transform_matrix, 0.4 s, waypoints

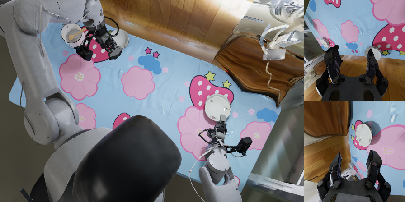R 426 -115 156, 66 38 -65, -57 -31 -76, 79. L 295 398 180, -11 -48 -87, -11 87 -47, 79. Camera 149 -18 1470, 10 11 -99, 74 -67 0
right matrix: 0.490 -0.572 0.658 0.426 -0.872 -0.314 0.376 -0.115 -0.008 -0.758 -0.652 0.156; gripper: 0.079
left matrix: -0.989 -0.107 -0.107 0.295 -0.043 0.874 -0.483 0.398 0.145 -0.473 -0.869 0.180; gripper: 0.079

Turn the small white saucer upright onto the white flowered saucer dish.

done
